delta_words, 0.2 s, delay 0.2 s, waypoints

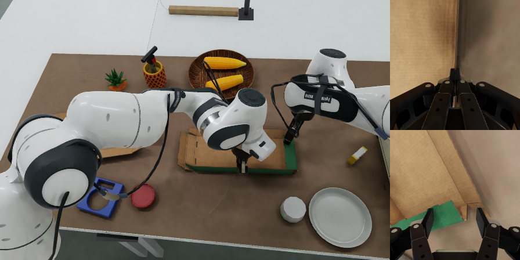R 283 914 520, -16 96 -21, 53 27 81, 65. L 96 911 407, -2 100 -9, -3 -9 -100, 3. Camera 949, -5 85 52, 100 6 0

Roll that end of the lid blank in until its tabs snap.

R right 8 down 4 near 13 tipnear 3 cw 22 tipleft 2 close 11 L down 12 near 1 tipnear 1 close 3
